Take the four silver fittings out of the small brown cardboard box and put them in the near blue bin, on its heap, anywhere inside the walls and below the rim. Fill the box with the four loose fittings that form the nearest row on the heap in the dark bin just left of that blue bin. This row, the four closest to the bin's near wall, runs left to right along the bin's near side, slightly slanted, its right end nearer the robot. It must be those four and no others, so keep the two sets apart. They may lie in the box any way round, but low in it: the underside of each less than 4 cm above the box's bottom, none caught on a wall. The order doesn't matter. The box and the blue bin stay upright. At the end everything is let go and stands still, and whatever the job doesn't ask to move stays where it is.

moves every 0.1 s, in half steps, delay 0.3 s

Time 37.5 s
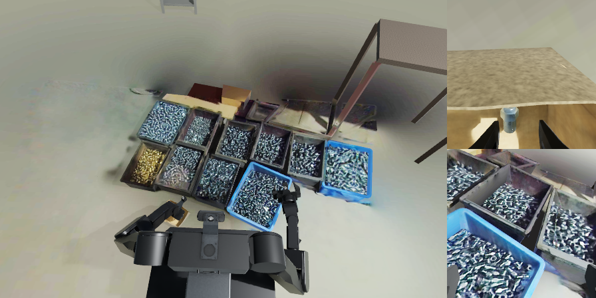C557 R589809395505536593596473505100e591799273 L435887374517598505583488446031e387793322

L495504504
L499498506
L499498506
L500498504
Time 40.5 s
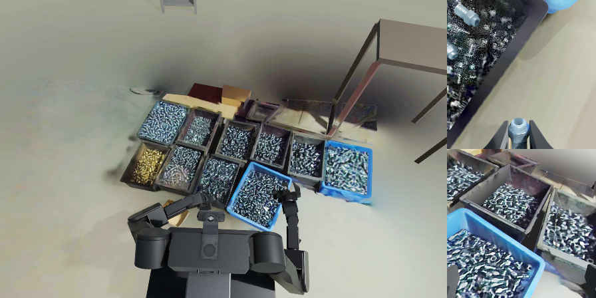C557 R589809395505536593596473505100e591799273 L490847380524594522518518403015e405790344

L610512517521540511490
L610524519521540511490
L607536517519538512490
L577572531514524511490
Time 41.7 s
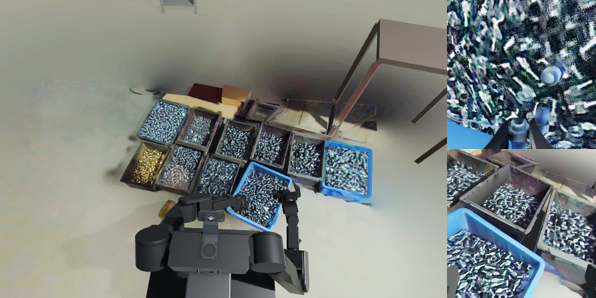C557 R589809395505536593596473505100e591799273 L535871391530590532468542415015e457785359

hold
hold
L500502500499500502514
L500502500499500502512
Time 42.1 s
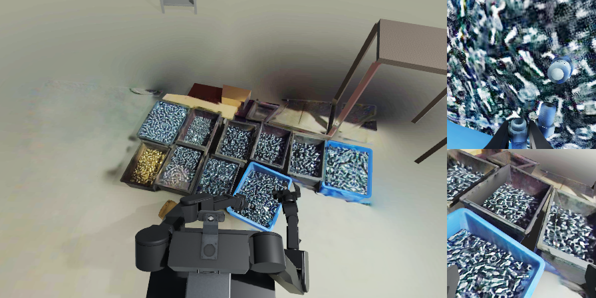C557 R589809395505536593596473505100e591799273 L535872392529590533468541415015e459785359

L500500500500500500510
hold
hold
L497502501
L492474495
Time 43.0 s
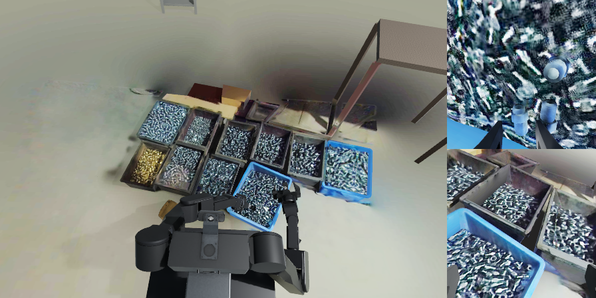C557 R589809395505536593596473505100e591799273 L534869389527591532466540415026e454785359

L398412493493488484500
L369450494490484486505
L359474492490480486505
L358492489489480488500
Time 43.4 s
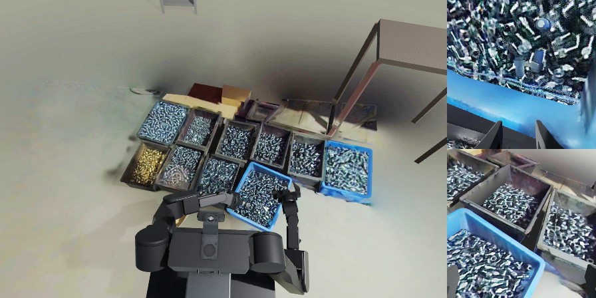C557 R589809395505536593596473505100e591799273 L518850387528591530474537411026e431785360

L360496491487482490500
L358502497487480490500
L355506499489480491500
L348518498489478495500
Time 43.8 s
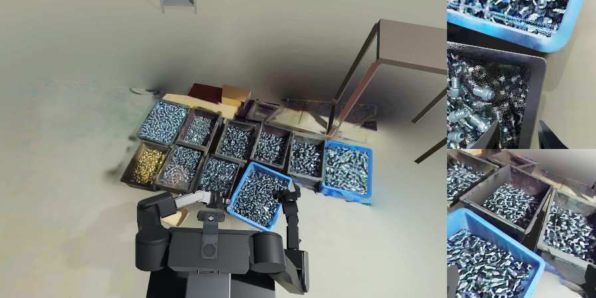C557 R589809395505536593596473505100e591799273 L486849385532592524491528405030e400781351

L350522499488478497500
L350524499486478496500
L345526503488476497500
L349528505488476500500
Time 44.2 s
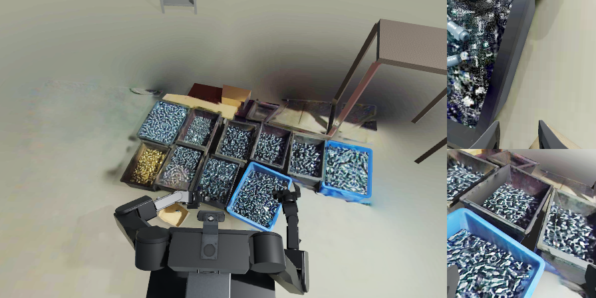C557 R589809395505536593596473505100e591799273 L458853384535592520504519402030e382774341

L360528502488478500500
L408542504493486500500
L440558502495490504500
L471558501498494503500
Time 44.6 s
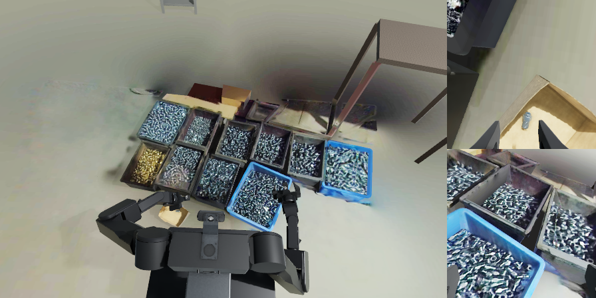C557 R589809395505536593596473505100e591799273 L433858383536592516517511402030e373769335

L497550501
L508528495
L500514496
L497504498
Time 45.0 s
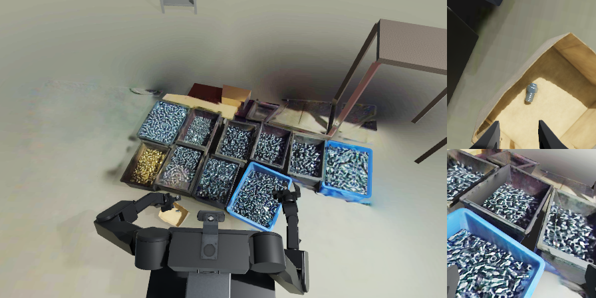C557 R589809395505536593596473505100e591799273 L428867384535592517520510403030e372769334

L497504498
L498504499
L499504497
L499504497
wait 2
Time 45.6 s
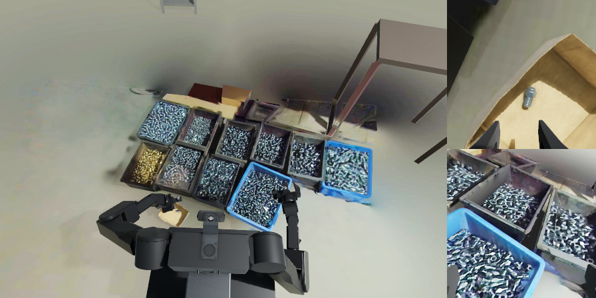C557 R589809395505536593596473505100e591799273 L427868384534592517521510403030e373770335

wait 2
Le502482523
Le506462546
L493494503e508448559
L494488510e512448560
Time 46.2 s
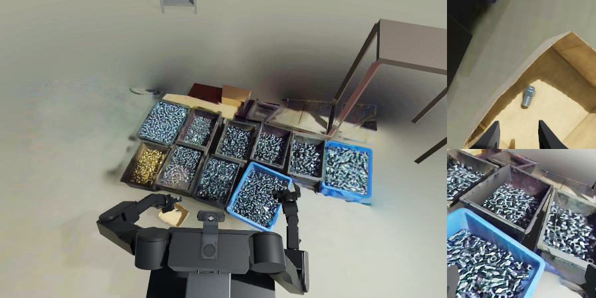C557 R589809395505536593596473505100e591799273 L428870382535592516521509403030e374768338

L490492505e513452551
L489492507
L491488518504496500500
L494490517504494498500
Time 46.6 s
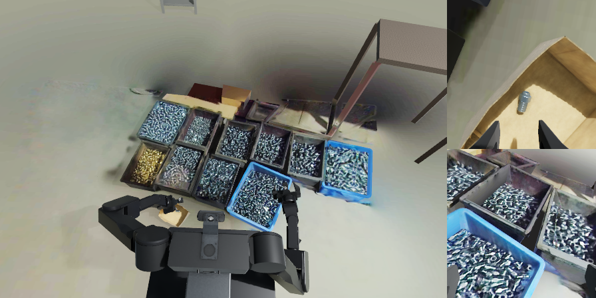C557 R589809395505536593596473505100e591799273 L428870381534593514518508402030e376764345

L496494510
L494502499
L496504495
hold
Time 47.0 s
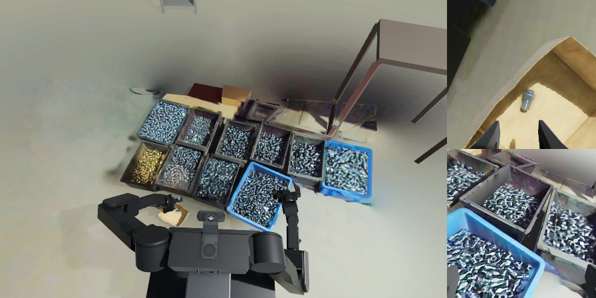C557 R589809395505536593596473505100e591799273 L428868384535592517520510403030e377761347

hold
hold
hold
hold
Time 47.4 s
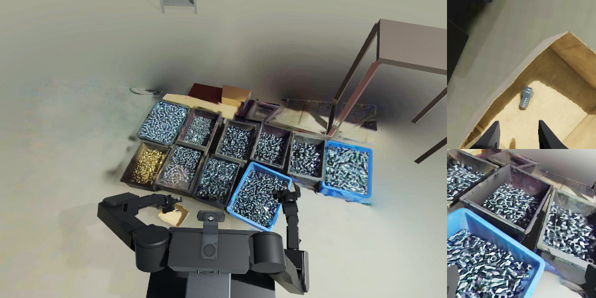C557 R589809395505536593596473505100e591799273 L428869384534593516520510403030e377761348

hold
hold
L500496496499486502513
L501492491499472502513
L507484481498454496507
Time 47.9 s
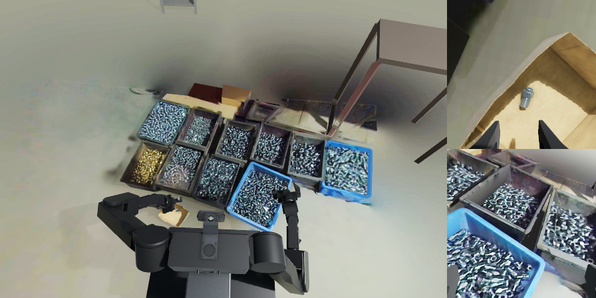C557 R589809395505536593596473505100e591799273 L428869383534593516521509403030e376761347

L509482475497438493500
L515474472501434491500
L521470473503430488500
L527470472504434482500
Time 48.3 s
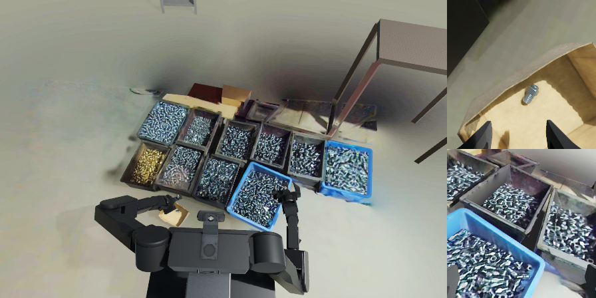C557 R589809395505536593596473505100e591799273 L426866383523593529560510420042e373763341

L528470475505436480500
L522476480506448483500
L529482487509460482500
L519508500506474487500
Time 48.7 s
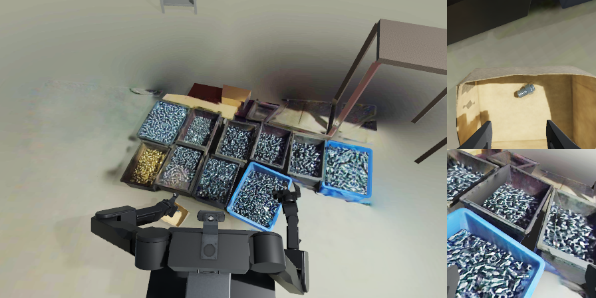C557 R589809395505536593596473505100e591799273 L426861379512590542592506461042e370768332

L524532508501490491500
L515538514
L499538513
L498534511
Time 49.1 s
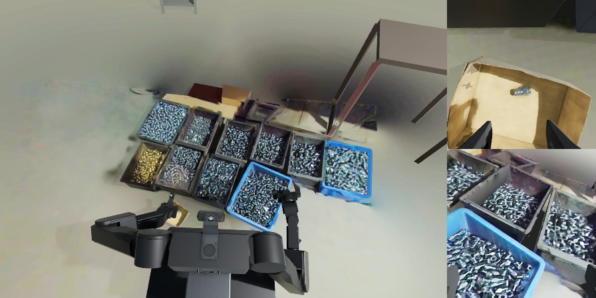C557 R589809395505536593596473505100e591799273 L429862379512587547597500476042e371773328

L502532508
L504522505
L504512500
L504506498
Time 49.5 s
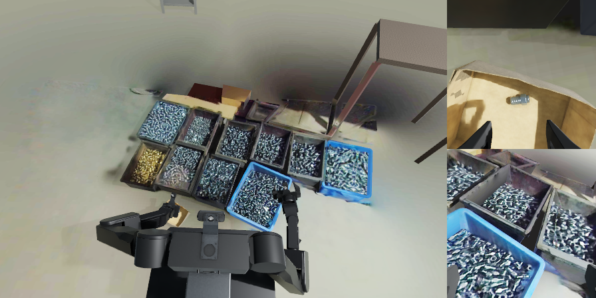C557 R589809395505536593596473505100e591799273 L429867381511587548597501476042e374775329

L506506499
L506506499
L506506499
L506506499
L503502499
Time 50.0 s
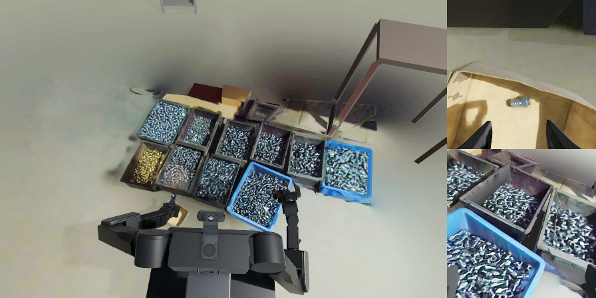C557 R589809395505536593596473505100e591799273 L428867381510587548597501477042e375776330

hold
hold
hold
L501526503
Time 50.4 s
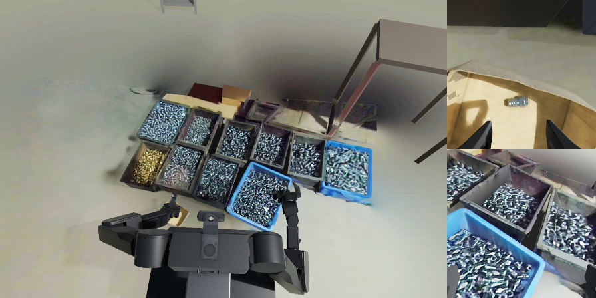C557 R589809395505536593596473505100e591799273 L429869381511587548597500477042e377778330

L500548507
L497576508
L494586510
L488578509
L485564505
L486544503
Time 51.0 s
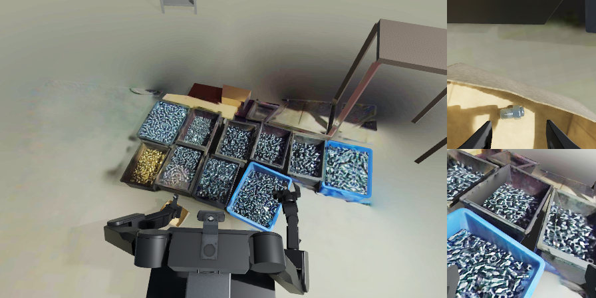C557 R589809395505536593596473505100e591799273 L431880383513587548597499476042e381782331

L488536500
L495520497
L498510496
L500502496
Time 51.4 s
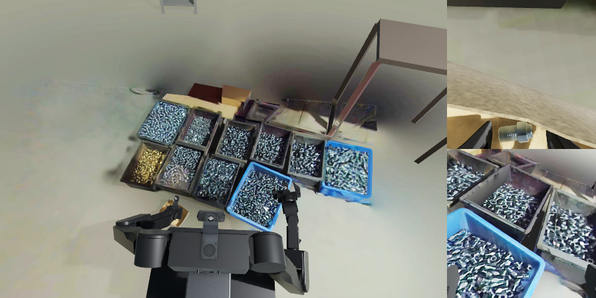C557 R589809395505536593596473505100e591799273 L430889385511587548597500477042e387787332

hold
hold
L502502497
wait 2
L500500500500502500460
L500500500500502500460
L499500502500500500473
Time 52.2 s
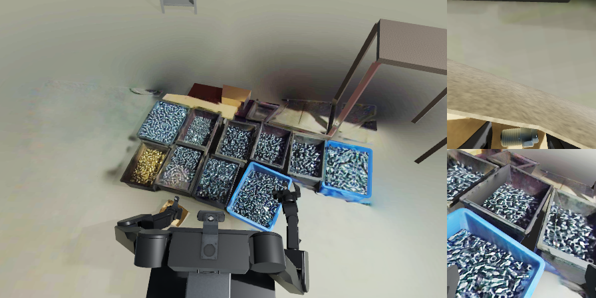C557 R589809395505536593596473505100e591799273 L429890385511587548597500478042e388788332

L499500502500500500474
L499500502500500500474
L497500501502500501474
L497470501
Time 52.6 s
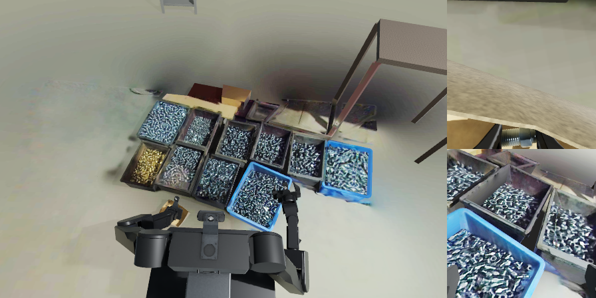C557 R589809395505536593596473505100e591799273 L429890385511587548597500477026e387787332

L497442501
L506406499
L497388498
L518390504506510499490
L542402508506518499490
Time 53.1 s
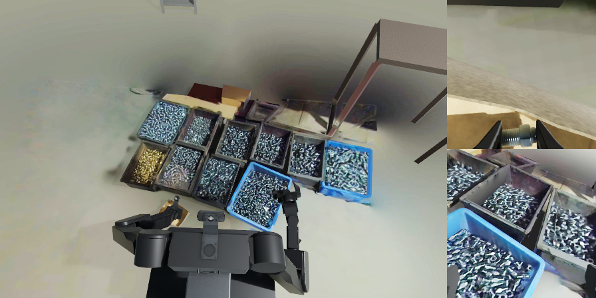C557 R589809395505536593596473505100e591799273 L429883383509588546598501478026e383784332

L578424504504534505490
L603436501504548509490
L610446500504550509490
L618446503506552509490
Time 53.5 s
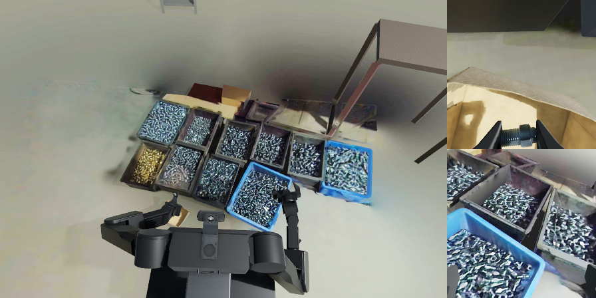C557 R589809395505536593596473505100e591799273 L436864383512588546592507462026e379776336

L623450499505552508490
L616450499505552510490
L612454501507552511490
L614456503509552508490
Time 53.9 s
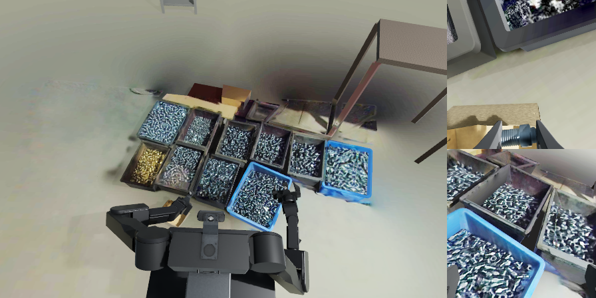C557 R589809395505536593596473505100e591799273 L454857383518589543575516436026e384773346

L612466501509552508490
L607474503510552511490
L606484507511552512490
L602492514514550511490
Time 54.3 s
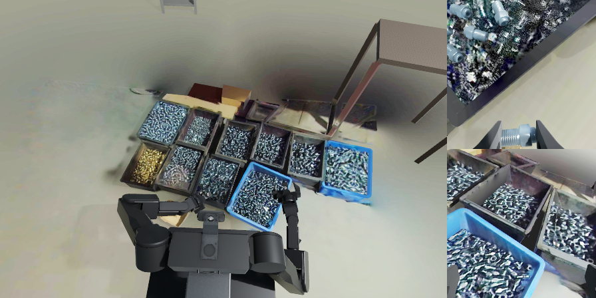C557 R589809395505536593596473505100e591799273 L476849383526589538544524414026e397770358

L602498514517550511490
L601500511517550511490
L601504511517550511490
L601508516517548511490
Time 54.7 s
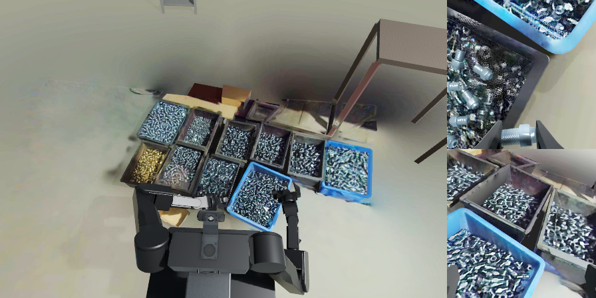C557 R589809395505536593596473505100e591799273 L498847383533588534505534406026e415767369

L597524518518546509490
L596536520521546508490
L581564522515534510490
L575582528512524507490
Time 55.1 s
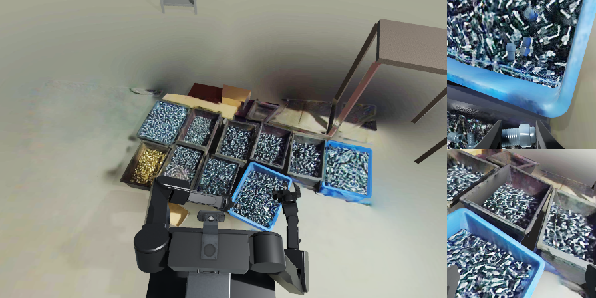C557 R589809395505536593596473505100e591799273 L522851383542586528464544418026e440764374

L549586538508508505490e580556455
L526586530504498505490e559564450
L516558524497490501490
L503534533502494504490
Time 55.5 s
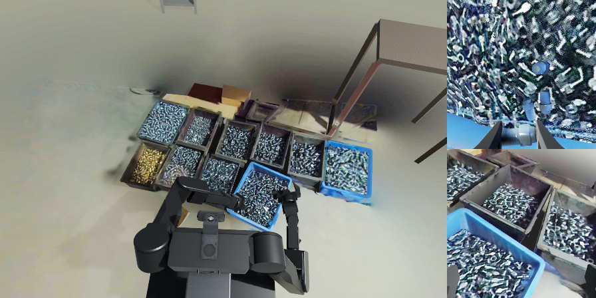C557 R589809395505536593596473505100e591799273 L538865385544586526448549430026e459768371

L510508525
L504502509e500510493
Le490510496
L503502495496494495490
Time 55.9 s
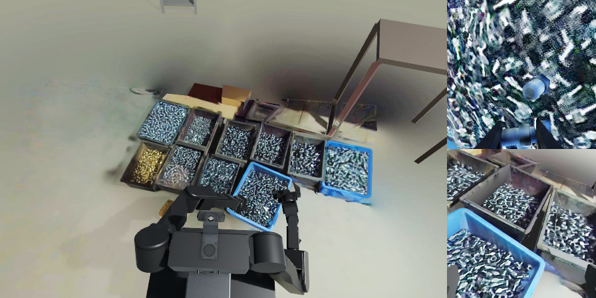C557 R589809395505536593596473505100e591799273 L539871390542586528449548429026e466774366

hold
hold
hold
hold
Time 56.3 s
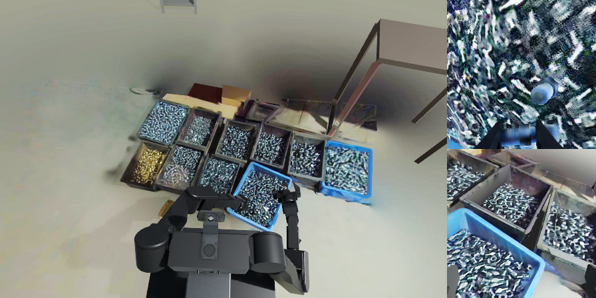C557 R589809395505536593596473505100e591799273 L540871389543586528449548429026e466774365

hold
hold
hold
hold
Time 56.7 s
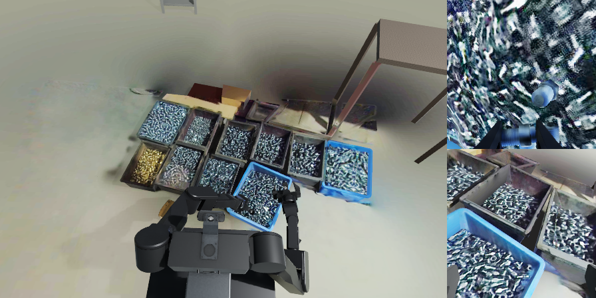C557 R589809395505536593596473505100e591799273 L540871389543586527450548428026e466775365

L497500501500500500514
L497500501500500500512
L496500502499500502510
L496500502
L500498504
hold
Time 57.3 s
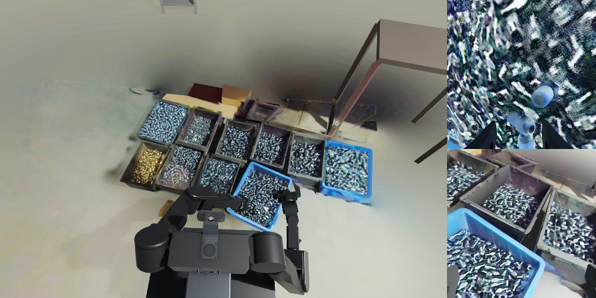C557 R589809395505536593596473505100e591799273 L540871389543586528450548428036e466775365

L494474499
L486448496
L478418491496494495500
L476400490492488495500
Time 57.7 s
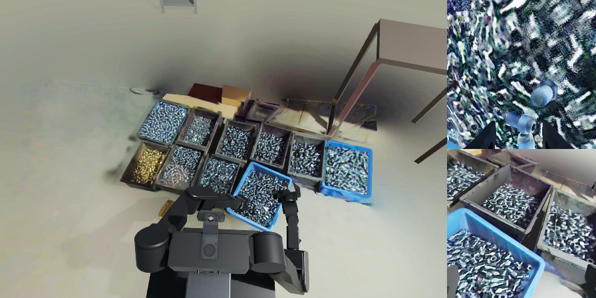C557 R589809395505536593596473505100e591799273 L539871389541586529450548428036e463773366

L471422489479470492500
L471446501471452489500
L463472510469440493495
L455490508466436493495
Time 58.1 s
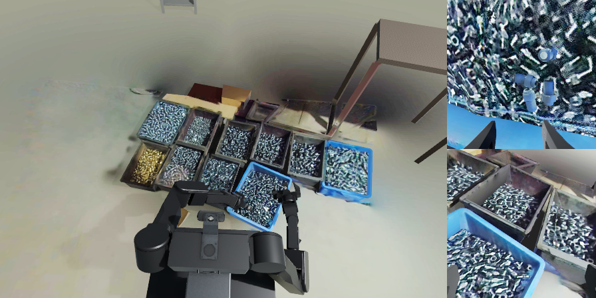C557 R589809395505536593596473505100e591799273 L531856389537589528462542417036e450771371

L458492507468436494500
L458488514472434496500
L462484516476434497500e468538473
L461486513478434498500
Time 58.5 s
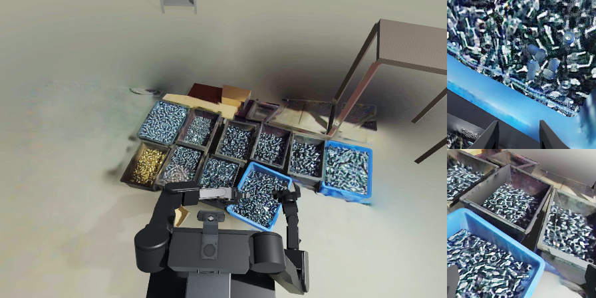C557 R589809395505536593596473505100e591799273 L521852393527593523509521403031e439774369

L463488510477432495500
L462486516480432497500
L463484517484432499500
L468484513486434500500
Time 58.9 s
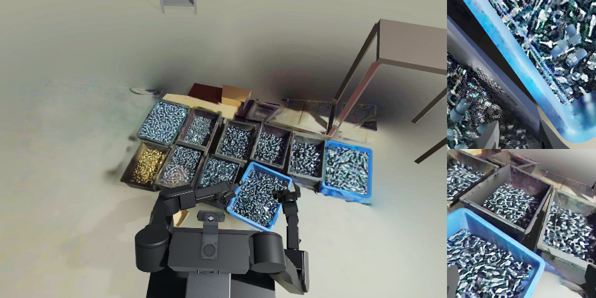C557 R589809395505536593596473505100e591799273 L510849398515597519563505423031e433781364

L479492508489444498500
L486496508491454499500
L501524498494474499500e524504499
L510546499498488499500e526508495
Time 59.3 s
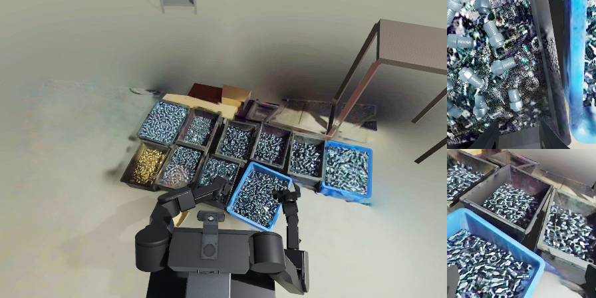C557 R589809395505536593596473505100e591799273 L500847403505599516591502458031e432784362

L502548497
L508546491
L512528489
L511510490
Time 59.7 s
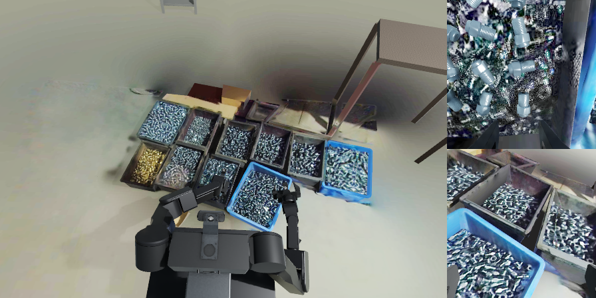C557 R589809395505536593596473505100e591799273 L499853404504599514596500472031e434786360

L511502493
L514502492
L514502492
L514502492
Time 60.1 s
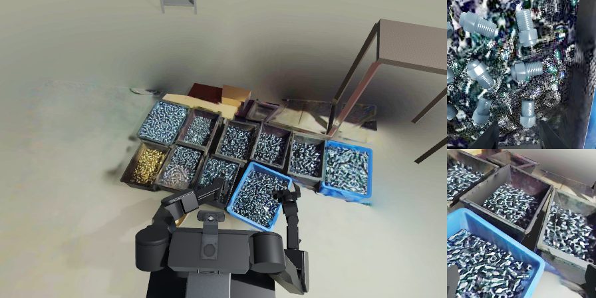C557 R589809395505536593596473505100e591799273 L498855404503599513596501472031e436787360

L510500495
L505502496
hold
hold
hold
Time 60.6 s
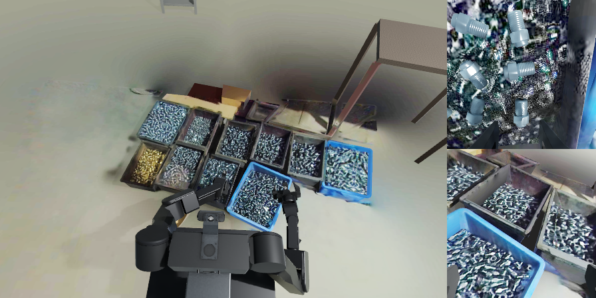C557 R589809395505536593596473505100e591799273 L500855403504599513596500471031e436787360

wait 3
L499514494
L498530487
L498538485
L496536491
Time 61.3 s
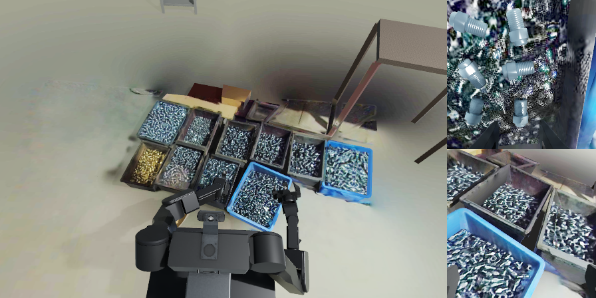C557 R589809395505536593596473505100e591799273 L500856403504599514596500471031e437788359

L497524501
L496520502
L498512499
L498506499
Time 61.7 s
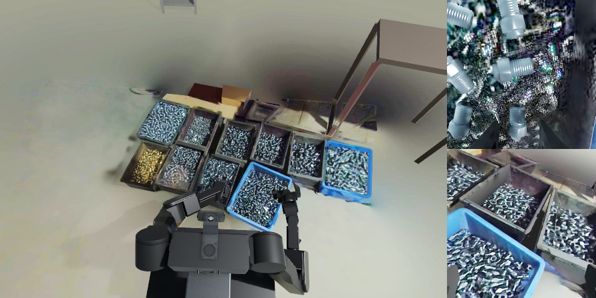C557 R589809395505536593596473505100e591799273 L500862401503599514595501470031e438789357

hold
hold
hold
L499498502498500499468
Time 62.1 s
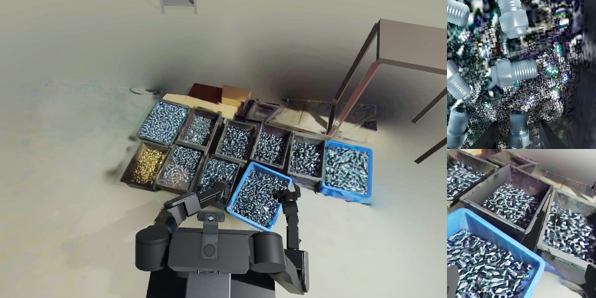C557 R589809395505536593596473505100e591799273 L500864401503599514595501470031e439790357

L500500500498500499468
L495500504500500500484
L493500503500500500486
L493500503500500500486
L495500504500500500486
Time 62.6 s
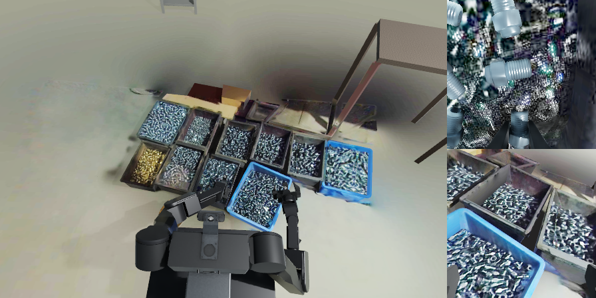C557 R589809395505536593596473505100e591799273 L501864401504599513595500470014e439790357

L497472505
L494446506502500501490
L477428500506506499490
L455422496509510496490
